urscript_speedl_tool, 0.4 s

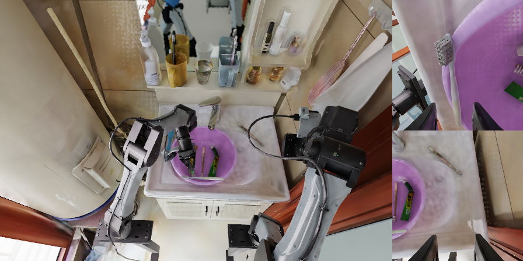R 281 524 313, 8 79 61, 99 0 -12, 31. L -23 807 375, 27 70 -66, 7 67 74, 32. Camera 873, -1 82 57, 100 1 0

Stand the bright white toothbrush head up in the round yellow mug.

speedl(in_tool([0.000, 0.000, 0.000, 0.00, 0.00, 0.00]), a=5) # right
rq_move(171) # right
speedl(in_tool([-0.011, -0.009, 0.064, 0.04, -0.04, -0.01]), a=5) # left
rq_move(171) # left
